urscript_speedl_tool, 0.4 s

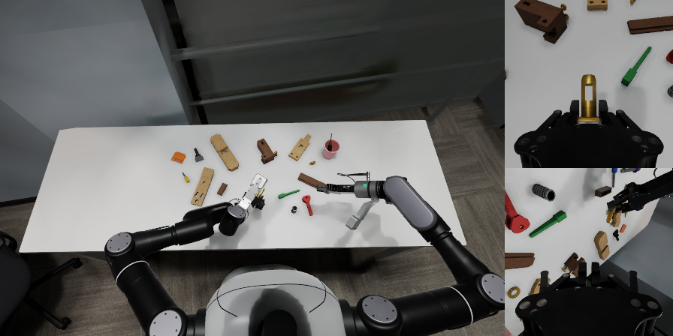R 225 963 371, -77 59 24, -63 -77 -13, 5. L 0 1063 381, 34 73 59, 83 6 -55, 21. Camera 1159, -2 90 43, 100 2 0

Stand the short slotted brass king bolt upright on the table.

speedl(in_tool([0.003, 0.055, 0.097, -0.21, 0.03, -0.27]), a=5) # right
rq_move(151) # right
speedl(in_tool([0.028, -0.002, -0.033, -0.03, 0.32, 0.12]), a=5) # left
rq_move(255) # left
